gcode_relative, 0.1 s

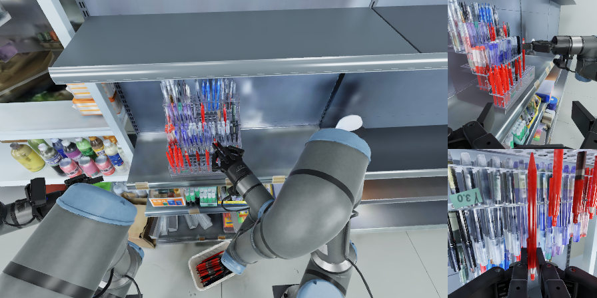R 483 -55 880, 87 49 2, -49 87 -1, 11. L 326 290 884, 41 -89 -18, -91 -42 0, 88. Camera -44 -58 1525, 62 -3 -78, -5 -100 -1

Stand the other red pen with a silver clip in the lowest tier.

T1 G91 G1 X-0.6 Y-0.1 Z-5.1 A0.2 B-0.1 C0.3 S0.0
T2 G91 G1 X0.0 Y0.0 Z0.0 A0.0 B0.0 C0.0 S87.6
